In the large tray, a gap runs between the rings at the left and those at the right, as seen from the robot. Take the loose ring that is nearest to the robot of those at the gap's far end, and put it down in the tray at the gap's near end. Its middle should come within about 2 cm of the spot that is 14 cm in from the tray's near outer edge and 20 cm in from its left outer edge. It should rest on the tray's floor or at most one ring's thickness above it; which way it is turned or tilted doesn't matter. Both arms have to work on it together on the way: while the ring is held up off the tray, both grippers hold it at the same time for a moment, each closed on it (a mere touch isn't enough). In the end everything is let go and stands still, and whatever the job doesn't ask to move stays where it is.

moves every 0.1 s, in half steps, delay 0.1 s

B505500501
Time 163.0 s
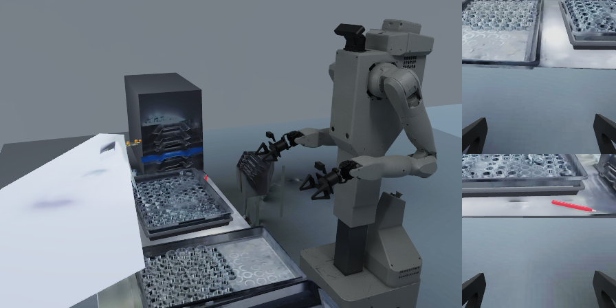C520 R532696777413537466463500593089e682684829 L575693661414536464462500592089e720685726 E500542

R501496496 B510499500
R501496496 B515499500
B518499500
B519499500
B519498500
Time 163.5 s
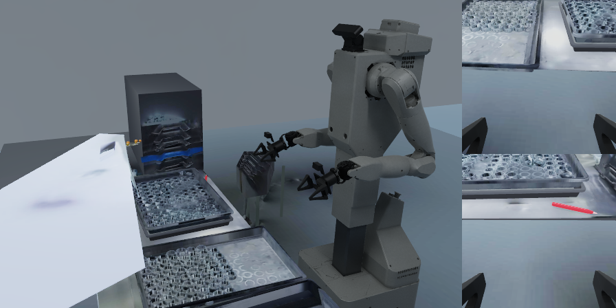C520 R529696776413537466463500593089e679684828 L572693659414536464462500592089e717685725 E500542

B520498500
B520498500
B520498500
B520498500
B520498500
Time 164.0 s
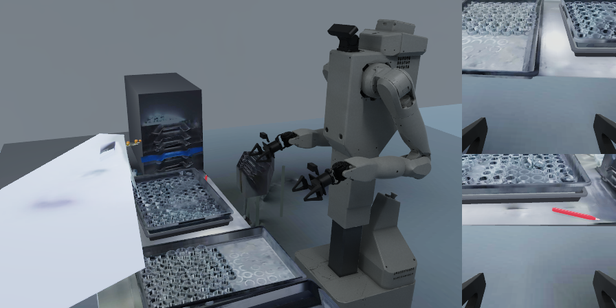C520 R523696773413537466463500593089e673684826 L566693657414536464462500592089e711685723 E500542

B519498500
B520498500
B519498500
B520498500
B520498500
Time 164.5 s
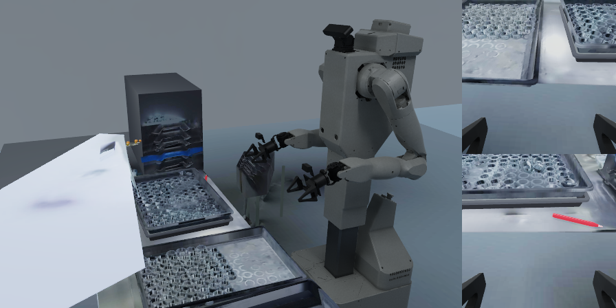C520 R517696771413537466463500593089e667684824 L560693655414536464462500592089e705685721 E500542

B520497500
B520497500
B520497500
B520498500
B519498500
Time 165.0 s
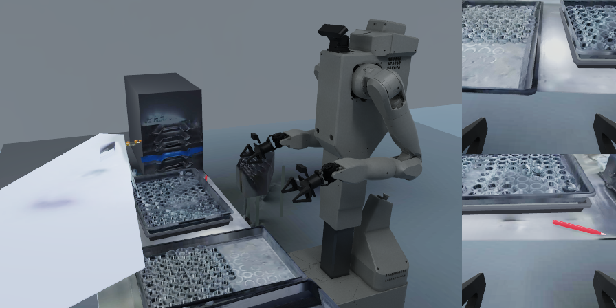C520 R511696769413537466463500593089e661684822 L554693653414536464462500592089e699685719 E500542

B519498500
B519498500
B520498500
B520498500
B520498500
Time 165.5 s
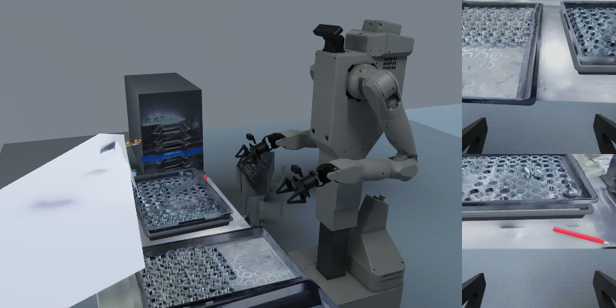C520 R505696767413536466463500593089e655684820 L549693651414536464462500592089e693685717 E500542

B520498500
B520497500
B520497500
B520497500
B520498500
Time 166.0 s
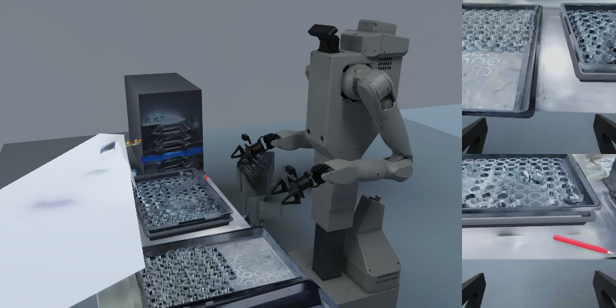C520 R499696765413536466463500593089e649684818 L543693649414536464462500592089e687685715 E500542

B519498500
B519498500
B519498500
B520498500
B520498500
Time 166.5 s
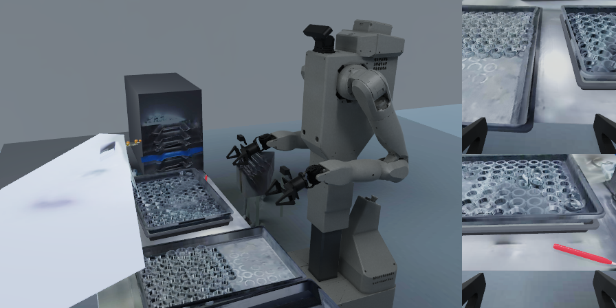C520 R493696763413536466463500593089e643684816 L537693647414536464462500592089e682685713 E500542

B520498500
B520498500
B520497500
B520497500
B520497500
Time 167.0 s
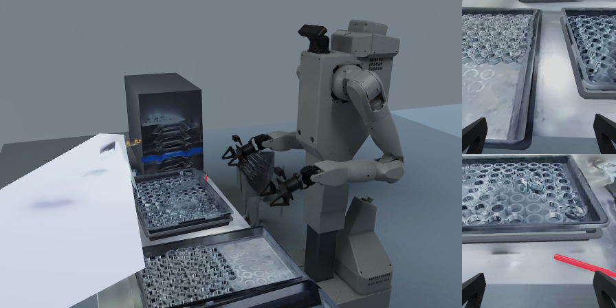C520 R487696761413536466463500593089e637684814 L531693645414536464462500592089e676685711 E500542

B519498500
B519498500
B519498500
B520498500
B520498500
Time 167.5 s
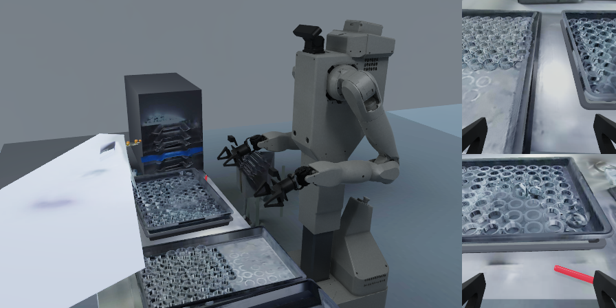C520 R481696759413536466463500593089e632684812 L525693643414536464462500592089e670685709 E500542

B520498500
B520498500
B520498500
B520497500
B520497500
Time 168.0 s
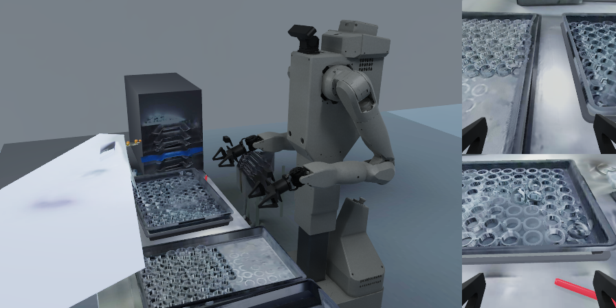C520 R475696757413536466463500593089e626684810 L519693641414536464462500592089e664685707 E500542

B520497500
B519498500
B519498500
B519498500
B520498500
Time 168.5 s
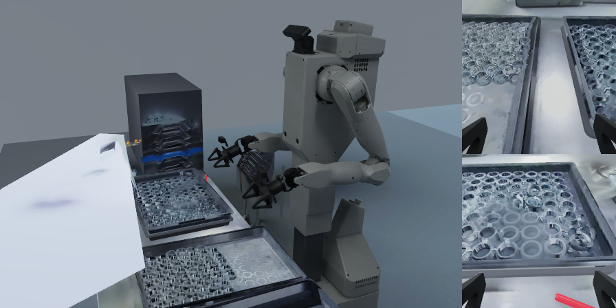C520 R469696755413536466463500593089e620684808 L513693639414536464462500592089e658685705 E500542

B520498500
B520498500
B515498500
B510498500
B505498500
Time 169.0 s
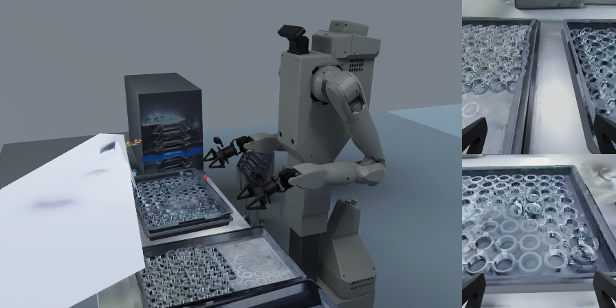C520 R464696753413536466463500593089e614684806 L507693637414536464462500592089e652685703 E500542

hold
hold
hold
R497498490497488501500 L476498512495512490494
R495498479496476505500 L454494525490524481494
R492496477495472507500 L436484526485532479490
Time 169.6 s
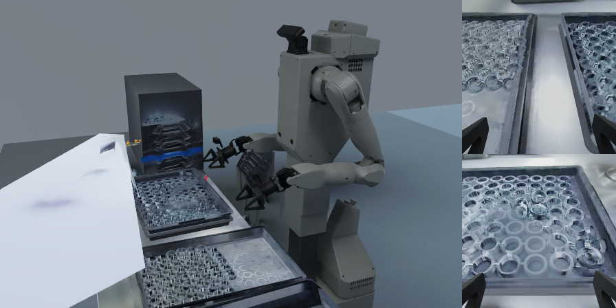C520 R463696751415536460458502591089e612684807 L504695640414541468466502594085e650685699 E500542

R488498482498472506500 L437482518485530479493
R489496479498472506493 L439486519485530477490
R489494479495472507493 L437488523485530477493
R489496479495474507494 L436488520485530479490
R488498480498474506500 L436488516485528479493
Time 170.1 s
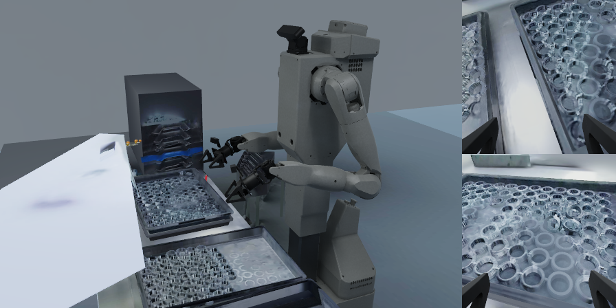C520 R462694744427529438436504577082e603684819 L489693648418556487495516599069e638689674 E500542

R489498479496474505500 L438490515483528478490
R489494479495476507500 L436488516483530478494
R490496481496478505494 L436490516483530476490
R493494480497476503494 L435486513484528474493e374516597
R492490482498478506494 L430490531488528471490e362518588
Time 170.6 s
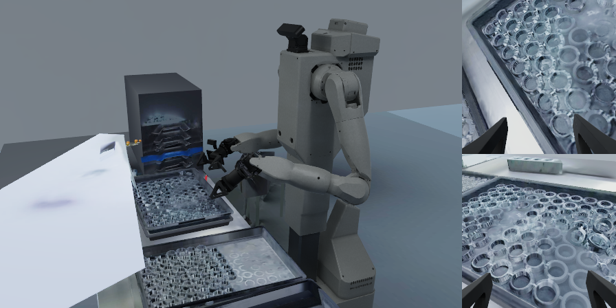C520 R461695739441524423421504561076e592683826 L476692652427568497523528593053e620687655 E500542

R489488483497480507500 L420508561490538464494e351504541
R492494482496480505495 L413504552487540463490e347484490
R491496484497480503500 L407490535483538467493e348468455
R490494487497482503495 L409492529481538467490e355458443
R490494487499484504500 L413498526481540467493e355450448
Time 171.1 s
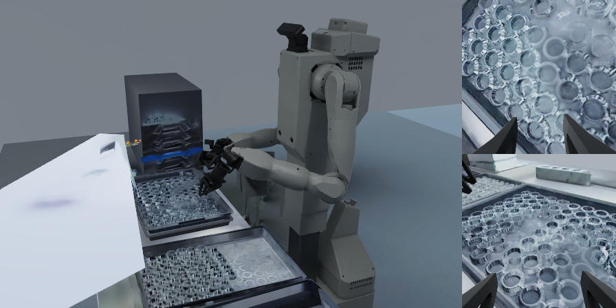C520 R460693734456519412411503545068e582683829 L464695662444582508549526583037e597687661 E500542

R492494486499484504500 L414504529481542467491e358446457
R494494487497486503500 L413504526479540466495e356440467
R493494491497488503500 L413506526479540466500e356436478
R495496491497488503500 L414508529481542467500e357430487
R495496491499490504500 L414512533481542467500e359426498
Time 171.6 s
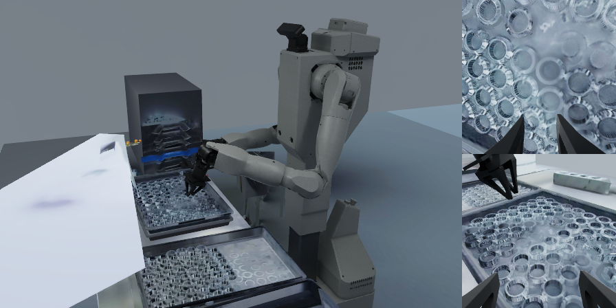C520 R459692731467516407406502533066e574683831 L450699667465593510574521564027e573679654 E500542

R494496493499492502500 L416516534481542467500e362422506
R496496494499494502500 L423518528482538469500e373422512
R497496497 L433516523484534474500e388426516
R498498499500496500500 L443512519487526478500e410436516
L463500511494514489500e445456509
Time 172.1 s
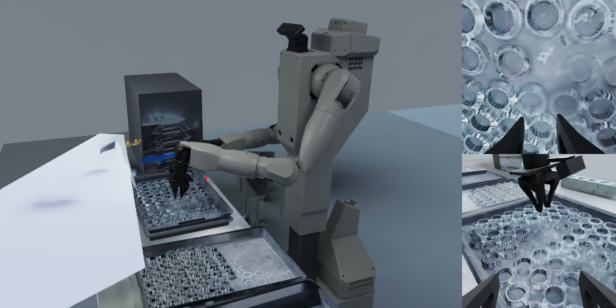C520 R458692730472515405404500528066e570683831 L437706673489599504591509540027e551667655 E500542

L475496509498508495500
R498496499 L484502509498510495500
L490514505497510492500
L487508510497508492500
L486504514498508493500e472472500
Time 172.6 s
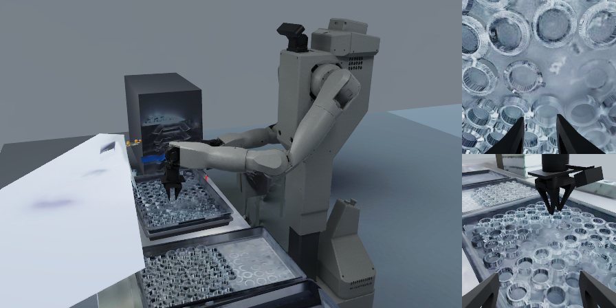C520 R458692730474515405404501527066e569683831 L432709674496600501595503531027e541660657 E500542

L484498513498508495500e474468496
L482494502497506497500
L486496497
L493498502
L496496505
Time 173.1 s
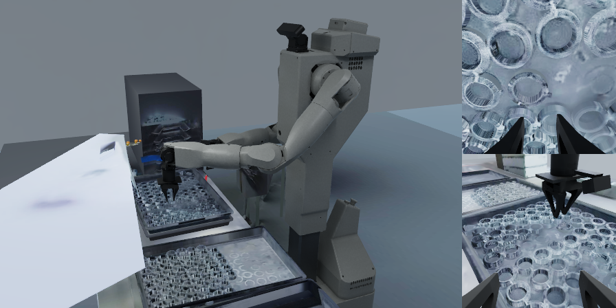C520 R458692730474515405404501527066e569683831 L429710676500600499596500527027e536655658 E500542

L497496507
L499496504
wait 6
L502502507498510499500
L502506511498518499500
L504514512500518500500
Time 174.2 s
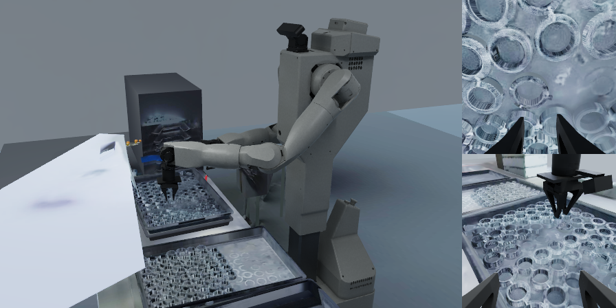C520 R458692730474515405404501527066e569683831 L429710677500600499598500522027e536655659 E500542

L502518511501516498500
L502522505501512498500e498492495
L504524506500508500500e498492493
L501518496
L501514487
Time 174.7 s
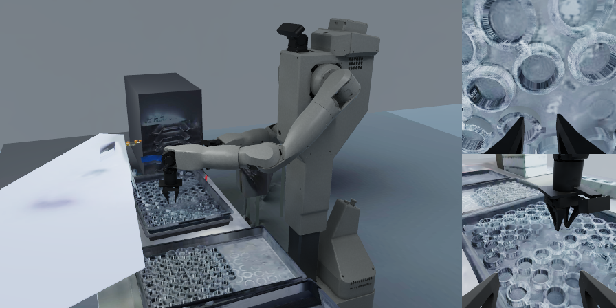C520 R458692730474515405404501527066e569683831 L430716682501600500600499510027e536655660 E500542

L501512487
L501512492
L500510494
L502510494
L504510495
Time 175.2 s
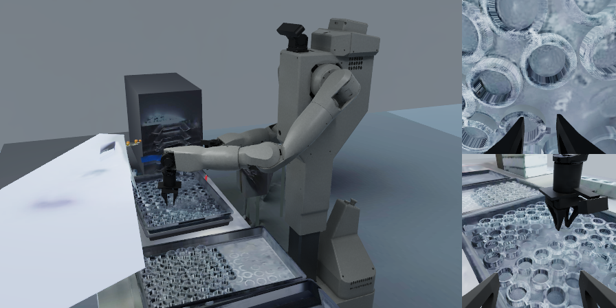C520 R458692730474515405404501527066e569683831 L429717680500600500599500510027e535655659 E500542

L504510495e497490490
L506512496e498490489
L507512494
L509512488500498496495
L509512488498498495495
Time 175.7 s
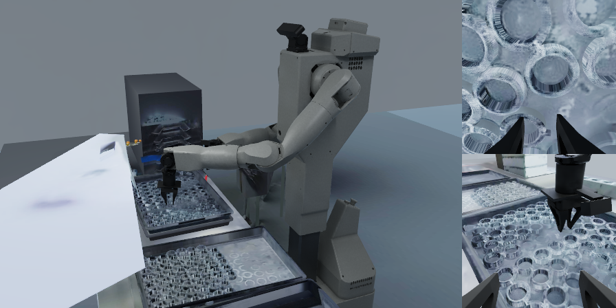C520 R458692730474515405404501527066e569683831 L428717681499600500600501509026e535654659 E500542

L511512489497498497492
L512512492497500497492
L514512492499500497492
L514512492500498496493
L513512490500498496494
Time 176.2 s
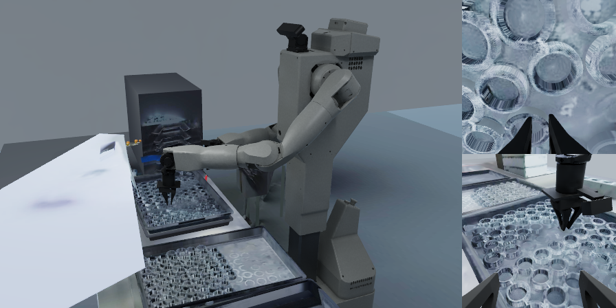C520 R458692730474515405404501527066e569683831 L427717681499600500600502509013e534653659 E500542

L510512491499498497495
L510512491499498497495
L510512491499500497495
L510512491
L510512491
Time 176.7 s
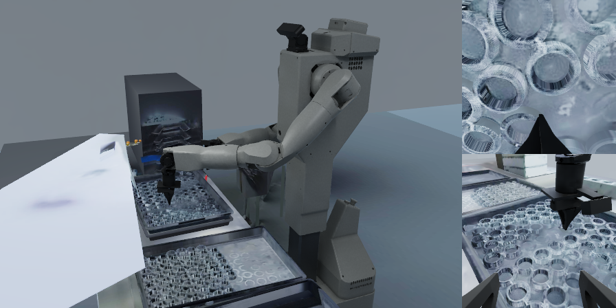C520 R458692730474515405404501527066e569683831 L428717681499600500600501510000e534653659 E500542

L510512491
L510512491
R495498496499496502500 L510502491
R488498491497494501500 L512492492
R478498485498492499500 L512476492500514500500
R473494481500488500500 L507462492500528504500
R463492473499482502500 L505454493502536507500
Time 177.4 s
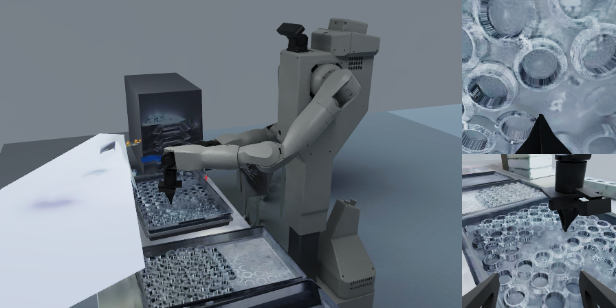C520 R456693727479514403402501522066e564683829 L430716681500600500600500503000e535654656 E500542

R452492468497480501500 L507454492502536505500
R447492464497480501500 L511454494502536505500e510480446
R449490461497480503500 L511454494502536507500e512478442
R454490458497480503500 L511450487501536509500
R454490458497480501500 L515450489501534509500
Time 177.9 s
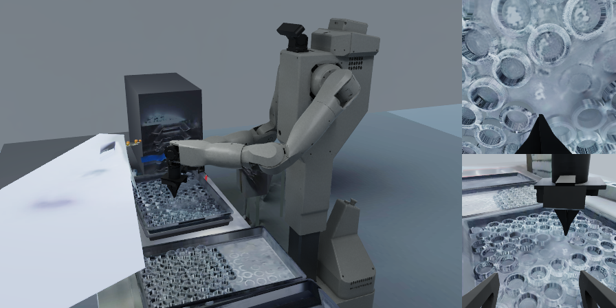C520 R448693719498512401400501503066e545683822 L434707682496600503595504469000e539652646 E500542

R457490455497480501500 L524458494502534507500
R461490451497478501500 L530466499502536505500
R469492447496478500500 L535474499502536505500e524480445
R472490450496482500500 L532478495502532505500e522476444
R480490464497490501500 L521482489500520504500
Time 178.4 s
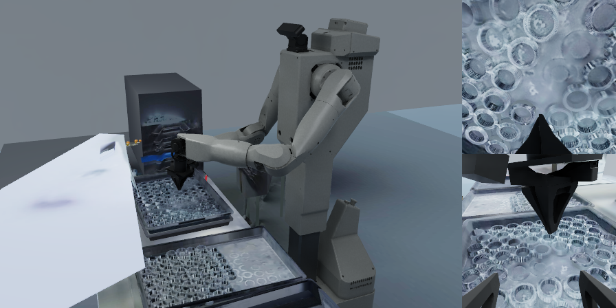C520 R440694708517511402401501483066e528680810 L441700683493599509579511440000e544650636 E500542

R490492470497490501500 L509478488500516506500
R498496473497490501500 L508482497500518506500
R499502474500490500500 L511486500500518504500
R501498477500492500500 L510490497501514503500e506478474
R498494482 L508492497501510503500e503476475
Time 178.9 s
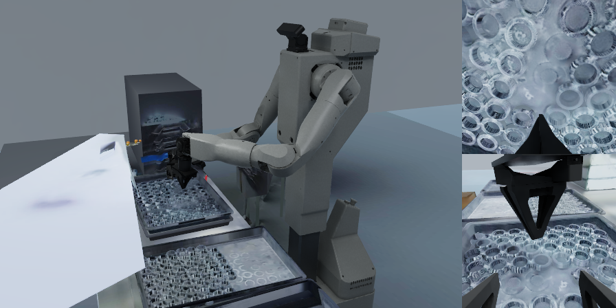C520 R438693701526509404403501474066e520678802 L445699683491599511568514428000e547648630 E500542

R499496487500496500500 L504486491500512504500
R503500486500494500500 L501484492500516504500
R505500483500494500500 L504488495500518504500
R505496483497494501500 L503490497500518504500
R503496488 L503492497499510502500
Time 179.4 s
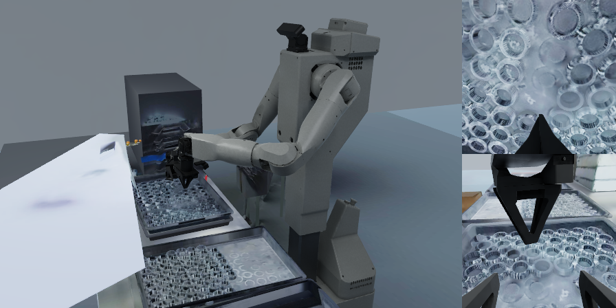C520 R438693698530509405405501470066e518677799 L447698683491599513557516420000e548646626 E500542

R500498496 L498492493
L497492497
L497492497
L499492497
L499492497
L497494497
L497494497
L499494497
L499492497
L499494497
L499494497
L499494497
L499494497
L499494497
L499496497
hold
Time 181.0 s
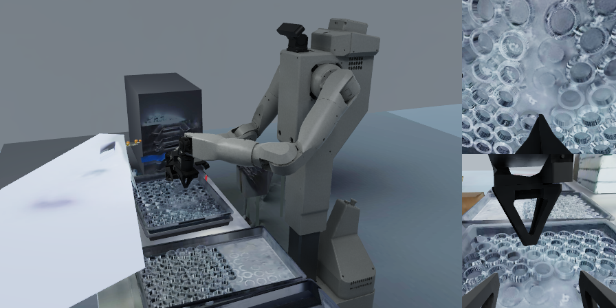C520 R439693697531508405405500469066e518677798 L447698682491599514555517418000e548645626 E500542

hold
R502496529503512499500 L500498500500500500527
R501492558504524500500 L501498498500500500527
R508500557503518499500 L500498500500500500519
R517514560505518498500
R516506534503514497500
R531494536501514498500 L499496502
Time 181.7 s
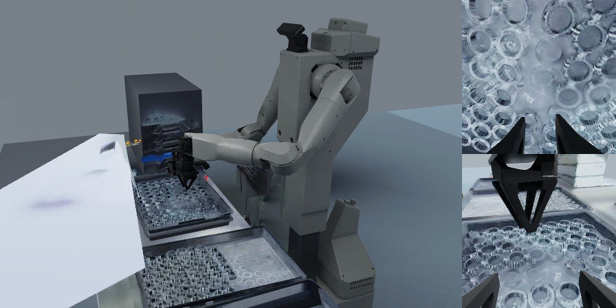C520 R439692707516510402401500484066e526680808 L447698682490599513555516418025e549645626 E500542

R521502528503512499500
R519500523503508499500
R523506535503514497500 L494502500501486498500
R521496528503514499500 L494502500501486498500e494490500
R534500539503516499500 L492506499499482497500e490492505
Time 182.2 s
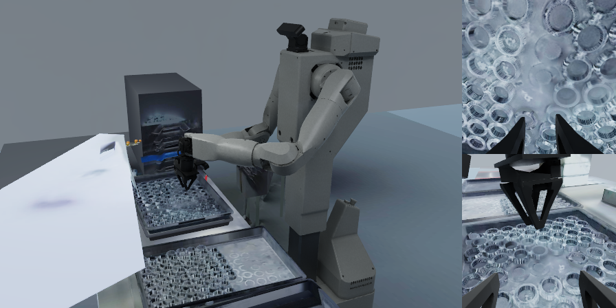C520 R443691712505510401400500495066e536682816 L447698681490599512560516421025e548645626 E500542

R528508528503512497500 L491500501501488498500
R526504521501506498500 L492498503501492498500
R528504526503514499500 L490502503499484497500
R523496524503514499500 L491502505501486498500
R538500534503516499500 L489504506501482498500
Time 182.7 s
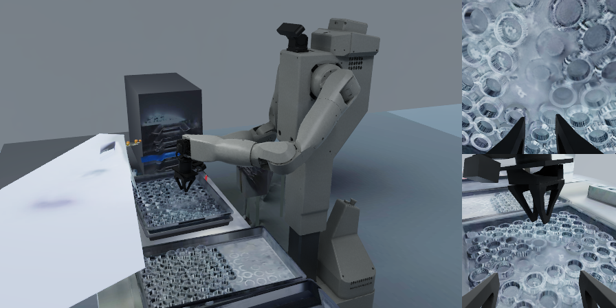C520 R448690719493511401400500507066e548683822 L445700680491599510570513429025e547645627 E500542

R530508527503512497500 L492502503501488498500
R527504519501508498500 L494500504501492498500
R529504524503514497500 L490504503499484497500
R525496523503514499500 L493504502501486498500e490490503
R541498531503514499500 L490506504501482498500e489490506
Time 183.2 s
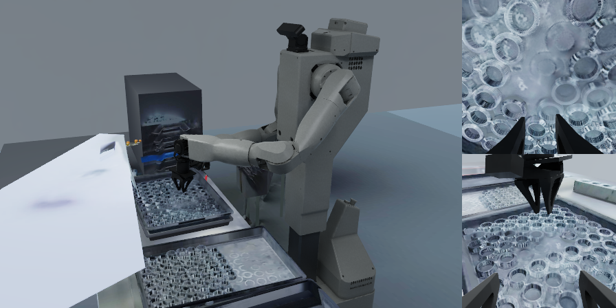C520 R453691725481513403402499519066e559683828 L442700679491599508578512439025e545645629 E500542

R532508521503512497500 L493502502501488498500
R526502515501508498500 L492496499500492500500
R512502507 L488500502499482497500
R504498501 L482506502498470495500
R500494500 L479510505498466495500
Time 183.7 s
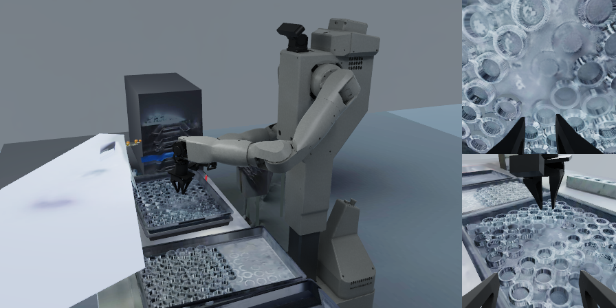C520 R459692729475515404403501525066e569682831 L441703679493600506587509452025e544645631 E500542

R497494501 L479512505500466496500
R497494501 L480512503500466496500
R500496500 L480512501498466495500e479492522
L482512502498466495500e479490522
L480508503500466496500
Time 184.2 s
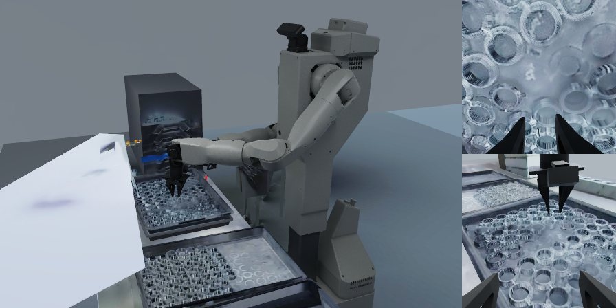C520 R459692729475514404403500526066e569682832 L436707677496600502598504481025e539645637 E500542

L477504504499468497500
L483504506499474497500
L487504506501478498500
L488504504501478496500
L487506501500478496500
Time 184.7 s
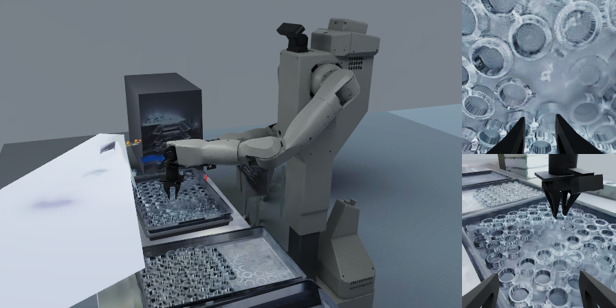C520 R459692729475514404403500526066e569682832 L432709677499600500600501507025e535645643 E500542

L488508504500480496500
L490502509501486498500e487488510
L495496507e491486501
L496492500
L496494499
